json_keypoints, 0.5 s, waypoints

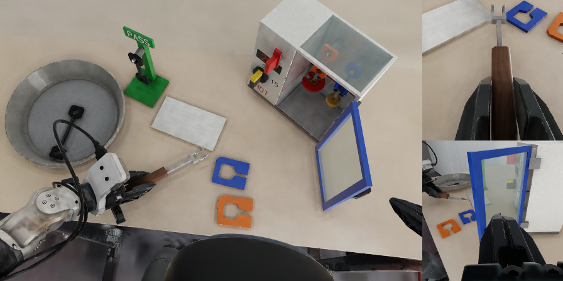R 218 -216 159, 51 86 -10, 86 -51 -1, 0. L 206 177 42, 52 -65 -55, -77 -64 3, 18. Camera 72 32 681, 34 7 -94, 19 -98 0
{"right": {"points": [157.1, -318.7, 171.0, 209.5, -210.9, 159.1, 226.7, -221.2, 158.9]}, "left": {"points": [143.4, 255.0, 107.4, 191.9, 164.7, 42.1, 220.8, 188.9, 40.9]}}

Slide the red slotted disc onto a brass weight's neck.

{"right": {"points": [157.2, -318.6, 170.8, 209.5, -210.8, 159.1, 226.7, -221.0, 158.8]}, "left": {"points": [143.8, 282.3, 84.6, 194.8, 194.6, 19.7, 211.0, 206.3, 19.7]}}
